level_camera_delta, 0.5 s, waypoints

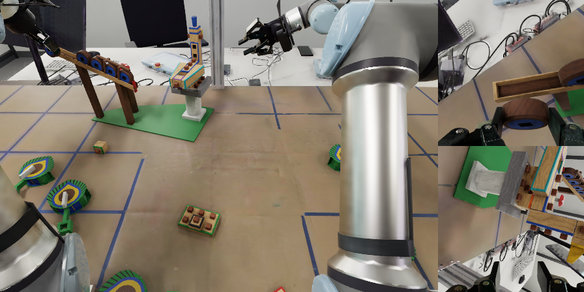R 90 337 925, -87 49 11, -50 -85 -16, 43. L -540 283 795, -3 78 62, 83 37 -42, 51. Camera 587, 0 67 75, 100 1 0

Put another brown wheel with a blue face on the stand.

R500500500500500500501 L518493540518490482460
